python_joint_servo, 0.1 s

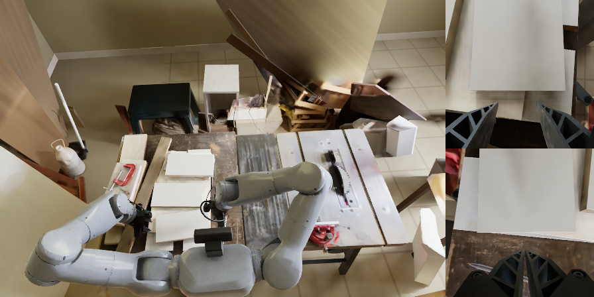R joints 35 -61 -40 -125 89 38 15, 264 11 91, -2 30 -95, 100 8 0, 0. L joints -88 -42 118 -126 -52 0 -43, 247 297 91, 2 -31 -95, -100 -7 0, 40. Camera -184 -30 1271, 57 -2 -82, -6 -100 -2
right.servo_j([0.607, -1.057, -0.699, -2.189, 1.551, 0.657, 0.255])
right.gripper.move(0.000)
left.servo_j([-1.542, -0.727, 2.064, -2.194, -0.905, -0.008, -0.756])
left.gripper.move(0.040)

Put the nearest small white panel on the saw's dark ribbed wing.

left.servo_j([-1.542, -0.727, 2.064, -2.193, -0.905, -0.009, -0.756])
left.gripper.move(0.036)
